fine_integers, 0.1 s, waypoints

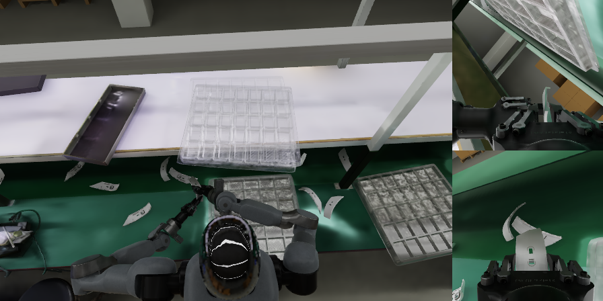R 515 148 154, 61 51 -60, 25 -85 -47, 48. L 451 131 143, 74 -67 -4, 48 57 -67, 19. Camera -137 3 1429, 56 -2 -83, -6 -100 -2
51511,14779,15357,-23996,-776,-9465,4798,45132,13068,14272,-36,17304,-11188,1880

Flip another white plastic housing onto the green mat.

51500,14761,15387,-24006,-763,-9503,3188,43423,14773,14333,-55,17284,-11101,2396
